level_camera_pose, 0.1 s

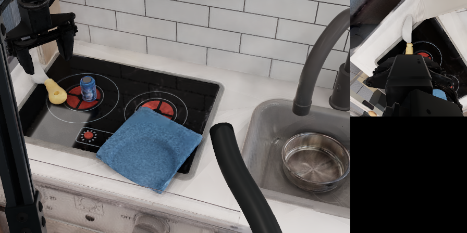R -181 492 601, 0 100 0, 84 0 54, 45. Camera 567, 0 71 70, 100 0 0
R455623400500600500584500554045

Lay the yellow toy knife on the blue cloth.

R455623400500600500584500554046
